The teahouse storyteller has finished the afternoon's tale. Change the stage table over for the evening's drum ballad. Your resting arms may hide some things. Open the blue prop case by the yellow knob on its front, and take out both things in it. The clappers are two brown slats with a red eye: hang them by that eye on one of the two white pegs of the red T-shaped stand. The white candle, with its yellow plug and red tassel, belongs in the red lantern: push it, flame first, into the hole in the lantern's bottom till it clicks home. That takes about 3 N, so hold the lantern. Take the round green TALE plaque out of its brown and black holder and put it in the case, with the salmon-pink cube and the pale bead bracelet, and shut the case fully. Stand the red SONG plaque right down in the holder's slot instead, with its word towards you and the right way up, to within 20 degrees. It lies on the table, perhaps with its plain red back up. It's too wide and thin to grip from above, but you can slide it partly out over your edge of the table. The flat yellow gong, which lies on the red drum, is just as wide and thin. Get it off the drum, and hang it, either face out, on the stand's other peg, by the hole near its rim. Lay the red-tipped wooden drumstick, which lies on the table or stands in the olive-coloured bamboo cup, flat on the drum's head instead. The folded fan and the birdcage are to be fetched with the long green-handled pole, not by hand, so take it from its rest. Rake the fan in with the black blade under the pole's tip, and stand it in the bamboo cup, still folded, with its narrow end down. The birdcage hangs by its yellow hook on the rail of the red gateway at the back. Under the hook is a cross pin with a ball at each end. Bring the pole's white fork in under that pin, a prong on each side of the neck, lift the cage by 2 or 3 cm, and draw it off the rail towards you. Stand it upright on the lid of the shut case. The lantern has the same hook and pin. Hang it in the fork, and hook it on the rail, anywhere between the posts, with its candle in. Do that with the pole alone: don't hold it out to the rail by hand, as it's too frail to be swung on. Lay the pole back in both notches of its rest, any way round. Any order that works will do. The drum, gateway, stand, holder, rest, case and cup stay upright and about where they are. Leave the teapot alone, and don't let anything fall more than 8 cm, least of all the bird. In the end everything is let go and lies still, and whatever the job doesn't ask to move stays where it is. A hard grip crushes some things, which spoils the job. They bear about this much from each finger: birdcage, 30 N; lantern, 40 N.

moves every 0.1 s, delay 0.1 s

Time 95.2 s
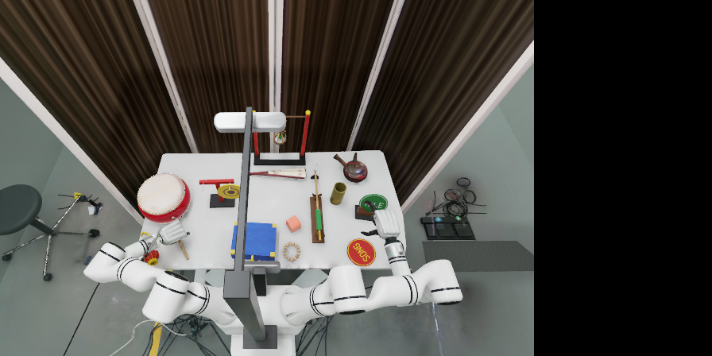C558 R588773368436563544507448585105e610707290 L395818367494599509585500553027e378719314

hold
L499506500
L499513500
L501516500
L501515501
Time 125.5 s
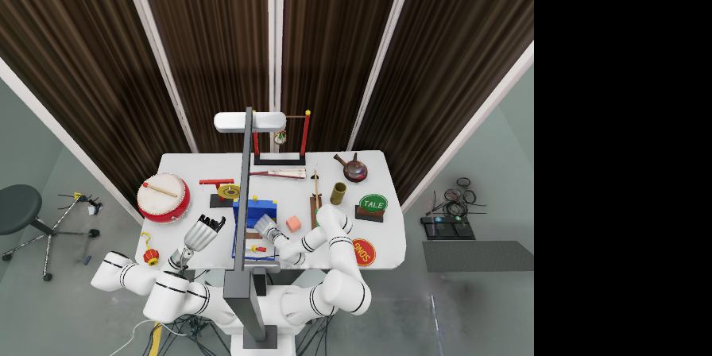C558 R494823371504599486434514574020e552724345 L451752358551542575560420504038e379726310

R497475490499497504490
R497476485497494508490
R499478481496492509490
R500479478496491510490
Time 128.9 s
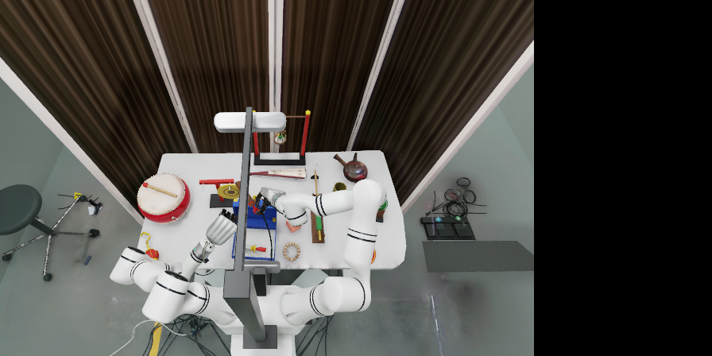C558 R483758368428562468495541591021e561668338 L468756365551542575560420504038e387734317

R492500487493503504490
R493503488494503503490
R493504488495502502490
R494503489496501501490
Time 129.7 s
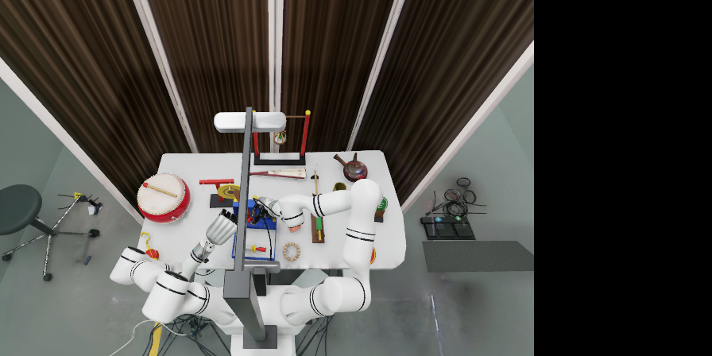C558 R479760361423554466498552585021e559669339 L468756365551542575560420504038e387734317

R496502493497501501490
R496501495
R497500498
R498499499
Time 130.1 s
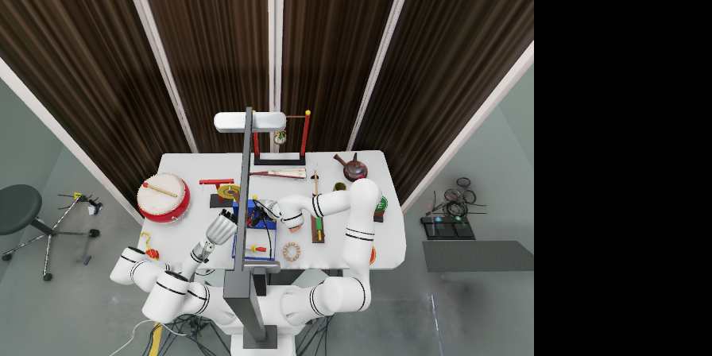C558 R479760359422552465499554584021e559670339 L468756365551542575560420504038e387734317

R498499499
R498499499
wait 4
L503502506501500499500
L505505510
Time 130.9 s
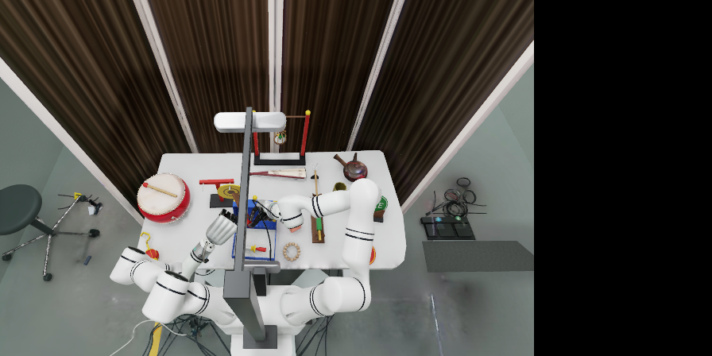C558 R478760359422552465498554584021e559670339 L468756366551542575560420504038e388735317

L505504509
L503502505
L503502504
L503503505
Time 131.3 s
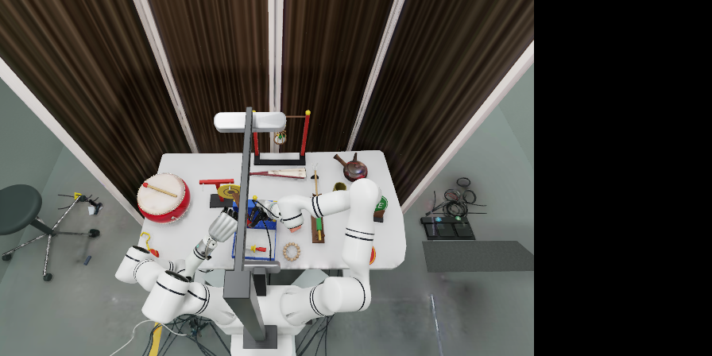C558 R478760359422552465498554584021e559670339 L470757369551541576559419504038e390736318

L504503506
L504503505
L504504505
L503503504
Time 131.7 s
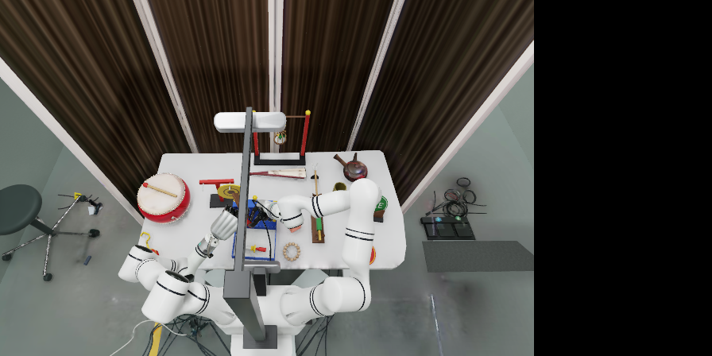C558 R478760359422552465498554584021e559670339 L471759371551541575559419504038e391737319

L502501502500499500464
L500500500500499500464
L500500499500500499491
L500500499500500499491
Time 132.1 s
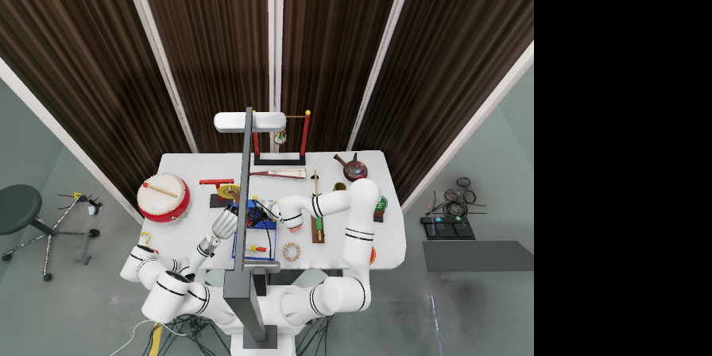C558 R478760359422552465498554584021e559670339 L472759372551541576559419504015e392738319

L500500499500500500491
hold
hold
hold
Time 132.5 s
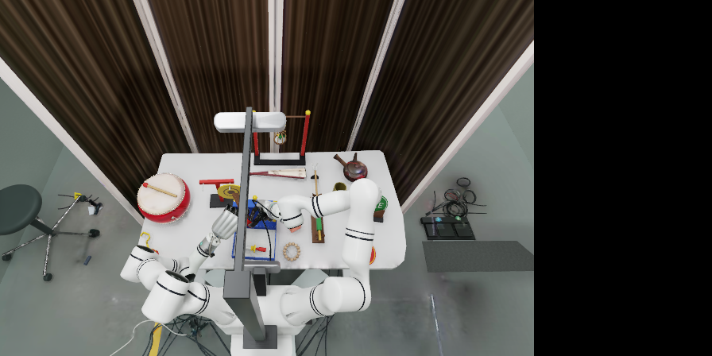C558 R478760359422552465498554584021e559670339 L472759372551541576559419504015e392738319

hold
R500500500500500500528
R500500500500500500528
R500500500500500500514
R501500500500500500505
hold
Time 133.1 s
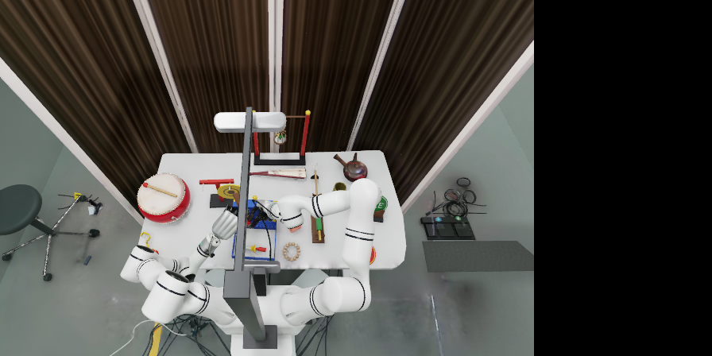C558 R478760359422552465498554584035e560669339 L472759371551541576559419504014e392738319

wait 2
R510494505
R520487509
R524484512
R523484512
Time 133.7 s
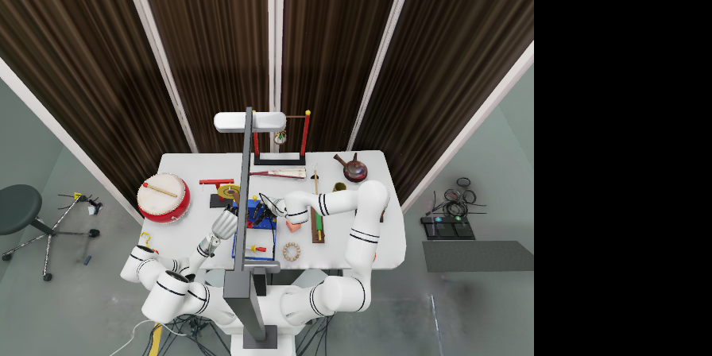C558 R485756361423552464497554584035e565668336 L472759372551541576559419504014e392738319

R514490508
R504496504
hold
hold
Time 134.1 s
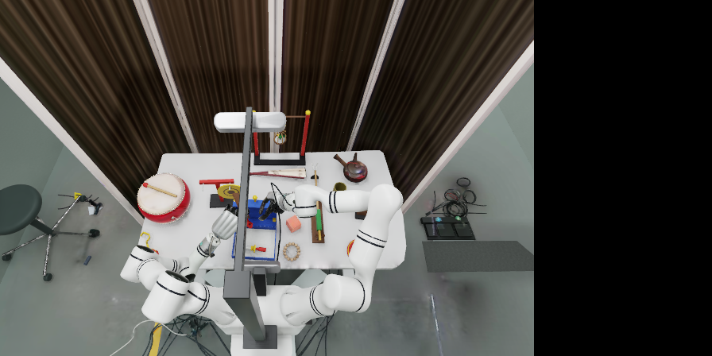C558 R488754363422552465498554584035e569666333 L472759372551541576559419504014e392738319

hold
L482485506501498494492
L465471511502496488492
L456464515504494486492
L457465514503494486492
L456465514503493486492
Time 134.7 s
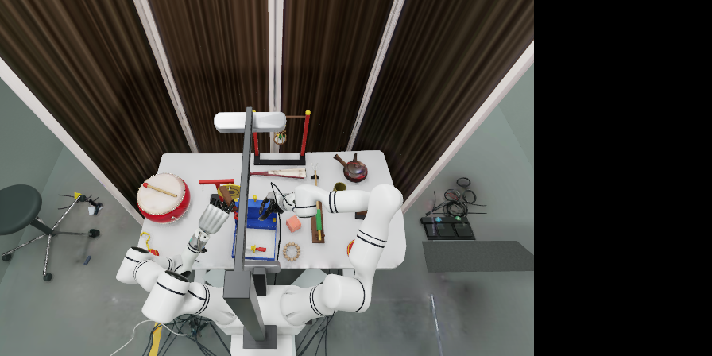C558 R488754363422552465498554584035e569666333 L456746376553529580542409505014e389736317

L456465513504493486492
L457467514504493485492
L456469515504493484492
L461477515503492487492e496506486
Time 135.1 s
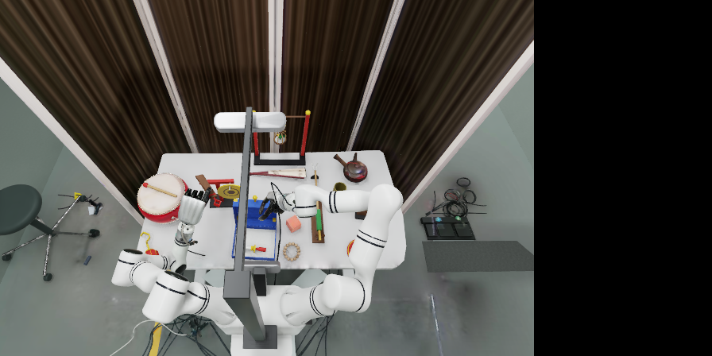C558 R488754363422552465498554584035e569666333 L439733382551513585519402503014e386735314

L465484514502491491492e497507484
L468488513501492492492
L468495514501490491492
L468501515501488490492
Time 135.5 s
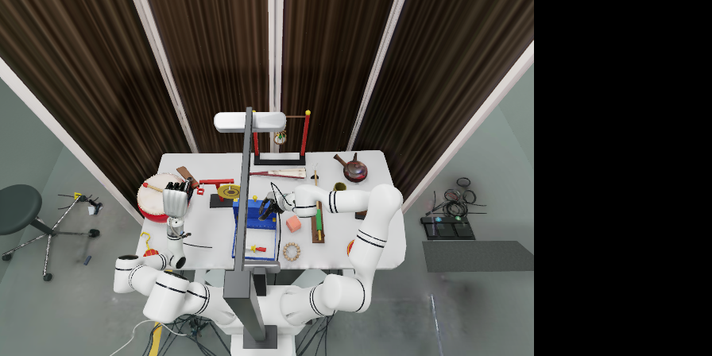C558 R488754363422552465498554584035e569666333 L425728388541505591506400503014e386737311

L475503512501491492492
L476505508498492491492e506513488
L474507506495491489492e503512483
L472511501490492488492
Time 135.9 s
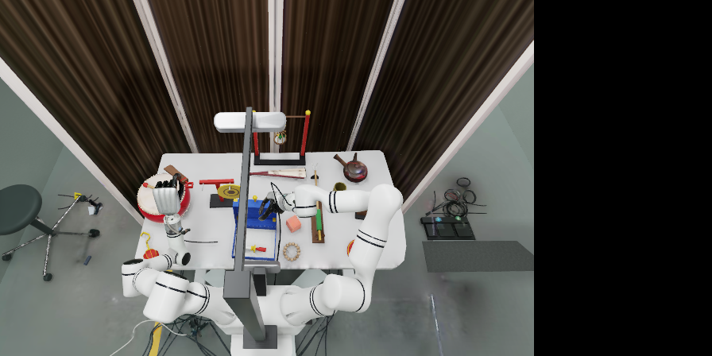C558 R488754363422552465498554584035e569666333 L414730392528503596491401506014e388741307

L475511498486495488492
L476514496485496488492
L478517496485496488492
L480522498485497488492
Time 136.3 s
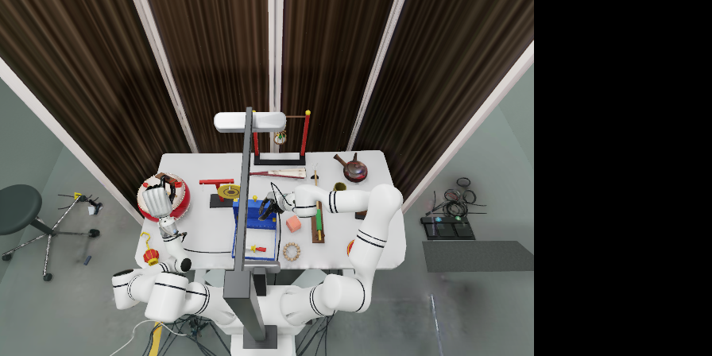C558 R488754363422552465498554584035e569666333 L404736391524518595472407525014e384740299

L481525500486499487492
L483529504488500487492
L485532506489501487492
L491522505493501491492
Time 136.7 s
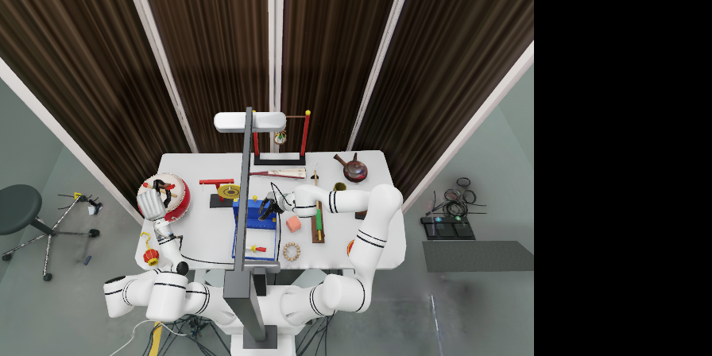C558 R488754363422552465498554584035e569666333 L398748392529530591455421541014e381738294

L494522506494500492492
L496529508492501489492
L498525507493501490492
L504524507492502491492
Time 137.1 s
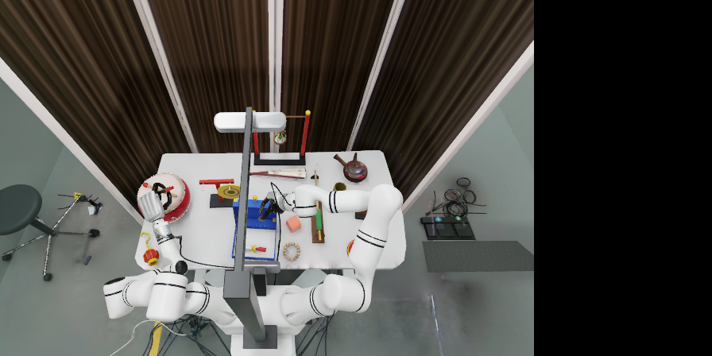C558 R488754363422552465498554584035e569666333 L396758395534534587445432548014e381738294

L511528508490504489492
L510520506493504492492
L513518505492505493492
L519523506489508491492
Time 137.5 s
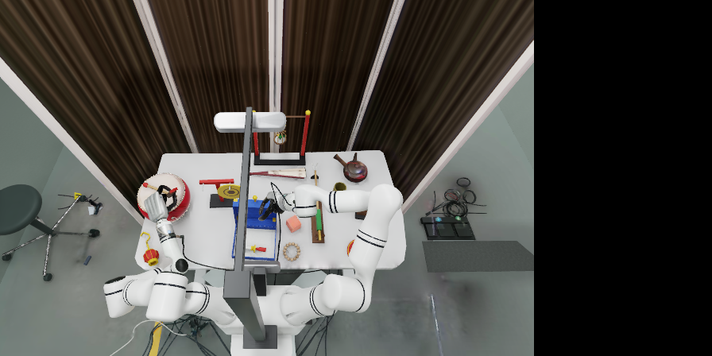C558 R488754363422552465498554584035e569666333 L400768397544540580440447559014e381737295

L514515504492506494492
L515514503493505495492
L523519504491507493492
L521516504492507494492
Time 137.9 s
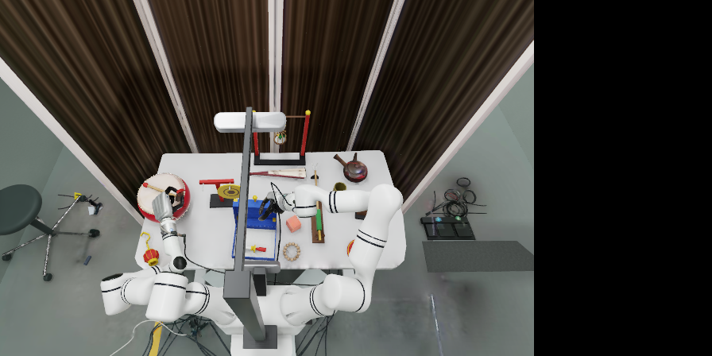C558 R488754363422552465498554584035e569666333 L407776398555545570441462571014e380735297

L521515504492506494492
L525519504490507492492
L524516504492507493492
L521515504493506494492
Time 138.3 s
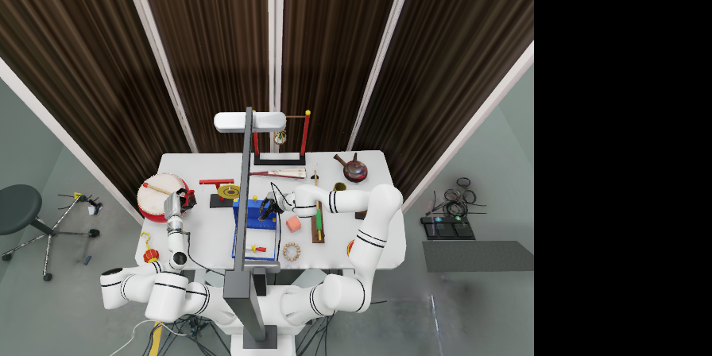C558 R488754363422552465498554584035e569666333 L416783399566547559445477580014e379733301

L520515504492505494492
L518513504493505495492
L513509504495504496492
L507509505498502498492
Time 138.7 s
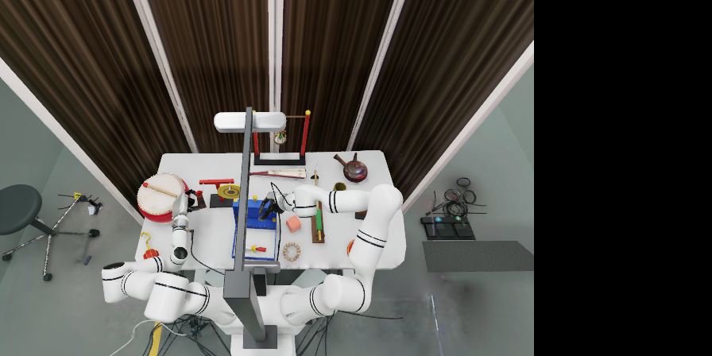C558 R488754363422552465498554584035e569666333 L423790400573547549449490585014e380732304

L503509505
L503508504
L504507503
L503506503
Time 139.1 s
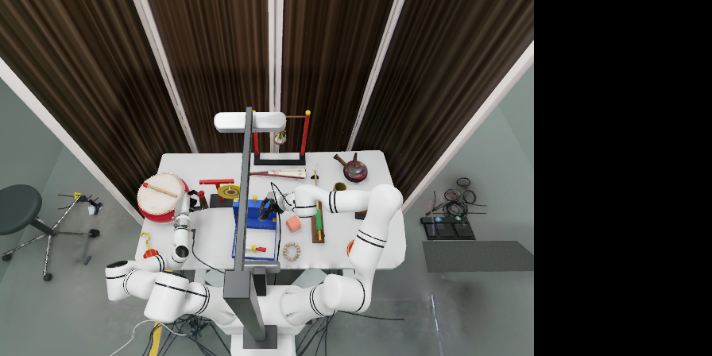C558 R488754363422552465498554584035e569666333 L424793402573547549449490585014e381734306

L503506503
L503506504
L503505503499501500492
L502502501
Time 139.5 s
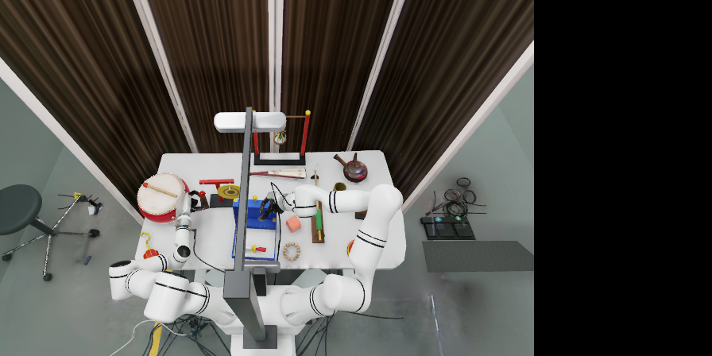C558 R488754363422552465498554584035e569666333 L424796403573547549449490586014e383735306

hold
hold
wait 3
L501500502500502499492
L500500503499504498492
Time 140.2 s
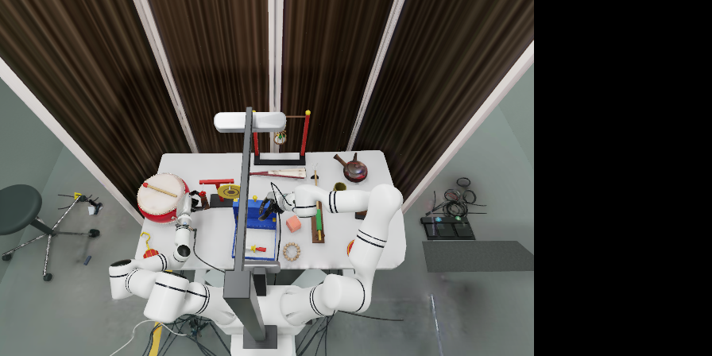C558 R488754363422552465498554584035e569666333 L425796403575547547450491586014e382734307

L499500503498504499492
L499500503498504500492
L499500505
L499500507
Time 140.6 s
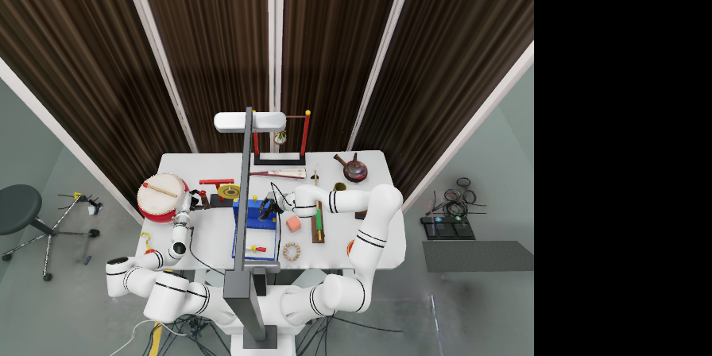C558 R488754363422552465498554584035e569666333 L424797405577547542455494589014e381732308

L500499508
L501499507
L501499504
hold
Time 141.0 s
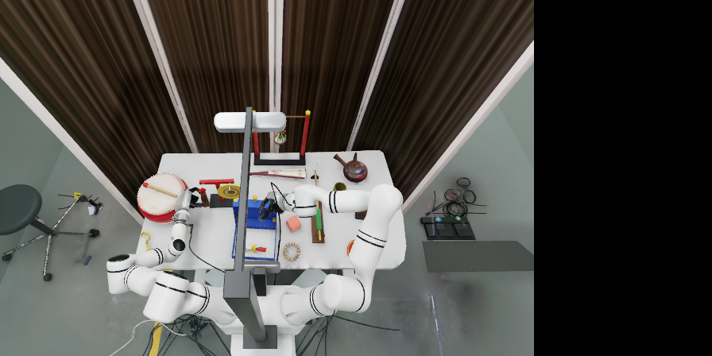C558 R488754363422552465498554584035e569666333 L424796407577547542455494589014e382732310

hold
hold
L500500504
L500500507
L500500507
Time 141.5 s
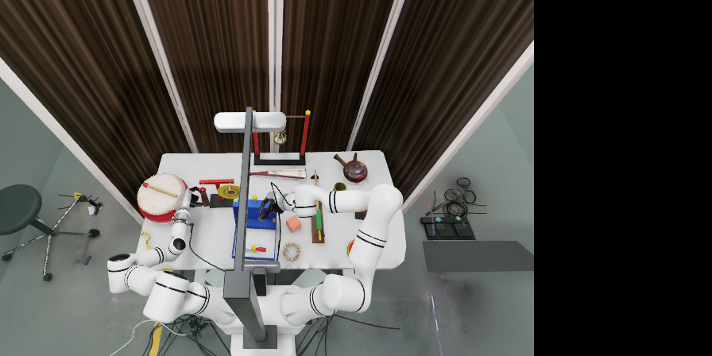C558 R488754363422552465498554584035e569666333 L424796409577547542455494589014e382732311

L500502505
L500505504
L501503502500500500526
L501501500500500500526
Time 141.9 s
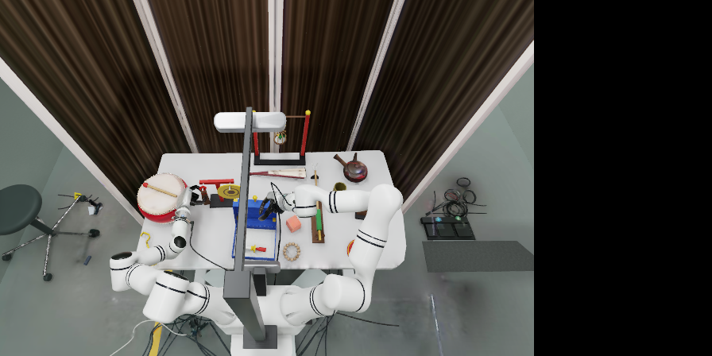C558 R488754363422552465498554584036e569666333 L424797410577547542455494589015e383732312

L500500500500500500513
L500500500500500500505
hold
hold
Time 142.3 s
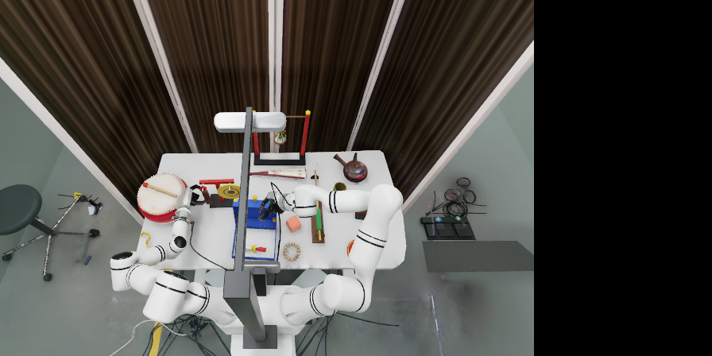C558 R488754363422552465498554584036e569666333 L424798410577547542455494589027e383732312

hold
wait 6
L490486494
L480473488
L477467486
